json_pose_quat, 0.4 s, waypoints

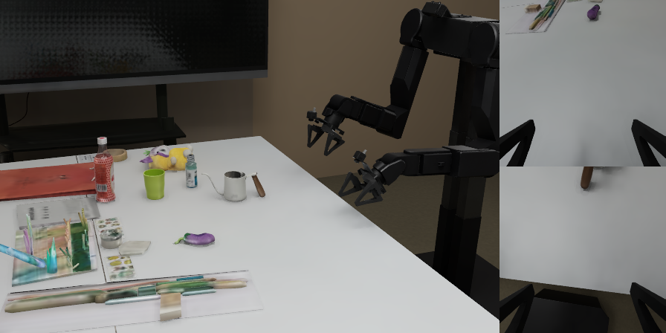R 578 -62 143, 50 9 -86, 17 -99 0, 99. L 617 259 93, 86 7 -51, 1 -99 -11, 99. Base. Camera 1401 1698 779, -29 -89 -34, -95 31 0
{"right": {"position": [0.578, -0.062, 0.143], "rotation": [0.023, -0.961, -0.084, -0.262], "gripper": 0.099}, "left": {"position": [0.617, 0.259, 0.093], "rotation": [0.052, -0.868, 0.022, -0.494], "gripper": 0.099}, "base": [0.000, 0.000, 0.000]}

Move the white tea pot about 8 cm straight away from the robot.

{"right": {"rotation": [0.023, -0.961, -0.083, -0.262]}, "base": [0.019, 0.000, 0.000]}
